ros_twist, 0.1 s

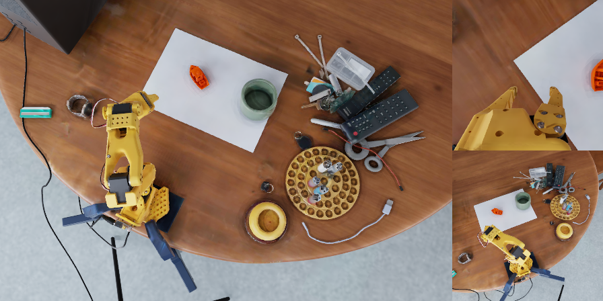R 162 93 61, 33 17 -93, 82 -54 19, 40. Camera -10 -197 880, 19 10 -98, 45 -89 0

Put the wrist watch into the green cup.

twist: {linear: {x: -0.025, y: 0.141, z: 0.031}, angular: {x: 0.24, y: 0.39, z: -0.61}}
gripper: {position: 0.031}
